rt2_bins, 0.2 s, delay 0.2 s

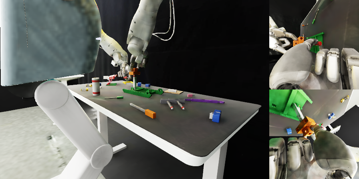R 465 37 151, -2 49 -87, -100 -5 -1, 25, tips -36 -79 201, -33 -110 201, -18 -75 101, 2 -78 93, 20 -85 82. L 457 132 92, -71 -56 -43, 50 3 -87, 11, tips -41 90 191, -42 110 193, -21 77 100, 0 79 94, 18 86 83. Camera -139 -683 200, 63 75 -19, 77 -64 0

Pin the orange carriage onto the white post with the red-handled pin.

0 128 128 125 128 128 128 255 128 128 128 128 128 128 128 128 128 128 128 128 128 128 128 128 128 128 128 128 128 255 128 128 128 128 128 128 128 128 128 128 128 128 128 128 128
